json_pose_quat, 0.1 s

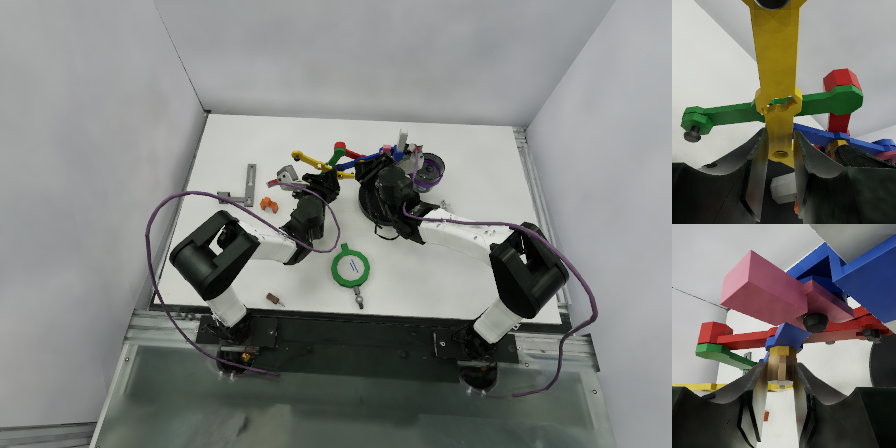R 403 2 197, 94 26 -23, 2 -69 -72, 22. L 391 94 180, 100 1 0, 0 -59 80, 20. Camera -159 42 930, 47 3 -88, 6 -100 0
{"right": {"position": [0.403, 0.002, 0.197], "rotation": [0.326, -0.754, 0.217, -0.528], "gripper": 0.022}, "left": {"position": [0.391, 0.094, 0.180], "rotation": [0.316, 0.628, 0.321, 0.634], "gripper": 0.020}}

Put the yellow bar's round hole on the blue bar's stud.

{"right": {"rotation": [0.326, -0.754, 0.217, -0.527], "gripper": 0.000}, "left": {"position": [0.393, 0.094, 0.179], "rotation": [0.315, 0.630, 0.321, 0.633], "gripper": 0.000}}
